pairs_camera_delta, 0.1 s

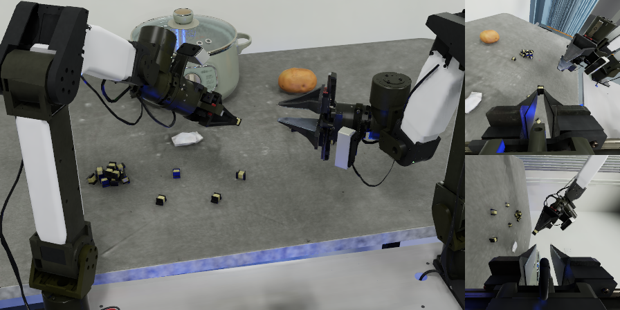R 90 -74 1217, -98 -12 18, 1 -84 -54, 27. L -5 -61 1230, 76 33 56, 51 24 -83, 12. Camera 748, 0 -85 -53

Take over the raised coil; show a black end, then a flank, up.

R: position x=+0 y=+0 z=+0 rotation rx=+0.0 ry=+0.0 rz=+0.0 grip=+1 | L: position x=+6 y=-11 z=-4 rotation rx=+9.9 ry=+7.6 rz=-6.3 grip=-12
